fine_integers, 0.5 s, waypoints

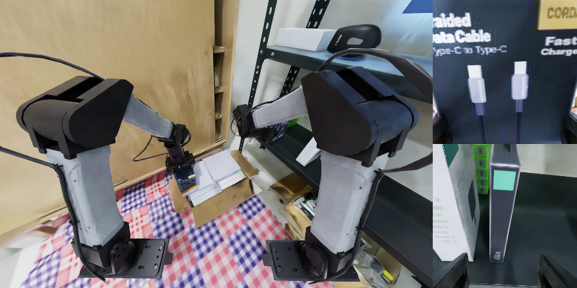R 444 -253 492, 47 -80 -37, -84 -54 9, 55. L 323 170 339, 0 -5 -100, 39 -92 4, 83. Camera -6 0 863, 69 1 -72, 1 -100 0
44404,-25288,49232,19586,-9927,12532,5504,32254,16990,33898,30334,6074,-178,8269

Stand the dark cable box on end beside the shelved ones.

43391,-21406,51960,24000,-9097,12366,5644,35178,10312,37705,27875,1562,1659,6566
